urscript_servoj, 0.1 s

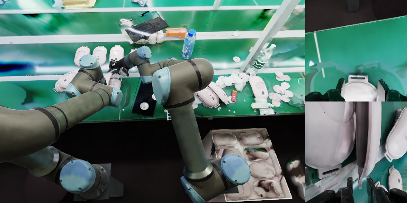R joints 110 -40 84 -166 -52 45, 646 253 37, 17 73 -67, 15 65 75, 25. L joints 67 -88 130 -133 -91 -12, 425 268 60, 0 0 -100, 17 98 0, 53. Camera -101 28 948, 49 -3 -87, -4 -100 1
servoj([1.9237, -0.6989, 1.4699, -2.9008, -0.9077, 0.7937]) # right
rq_move(183) # right
servoj([1.1680, -1.5337, 2.2673, -2.3152, -1.5821, -0.2123]) # left
rq_move(100) # left

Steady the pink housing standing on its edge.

rq_move(192) # right
servoj([1.1652, -1.5324, 2.2695, -2.3170, -1.5821, -0.2143]) # left
